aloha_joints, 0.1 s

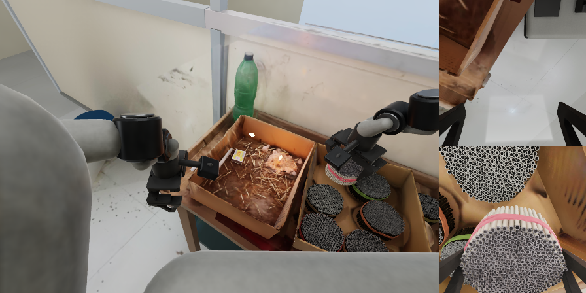R joints -54 71 -65 -106 -20 -7 -66, 441 -282 100, -1 -1 -100, 83 56 -1, 86. L joints -54 72 -75 -141 -6 58 -57, 345 173 120, -1 -1 -100, -100 0 1, 89. Torso joints 640. Base. Camera 64 60 572, 69 1 -72, 1 -100 0
[-0.938, 1.259, -1.305, -2.468, -0.097, 1.017, -0.990, 0.99, -0.935, 1.245, -1.137, -1.851, -0.349, -0.121, -1.152, 0.95, 0.640, 0.000, 0.000, 0.000]

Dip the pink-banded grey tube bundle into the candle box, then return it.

[-0.938, 1.259, -1.305, -2.468, -0.097, 1.017, -0.990, 0.99, -0.913, 1.228, -1.137, -1.830, -0.368, -0.122, -1.136, 0.49, 0.640, 0.000, 0.000, 0.000]
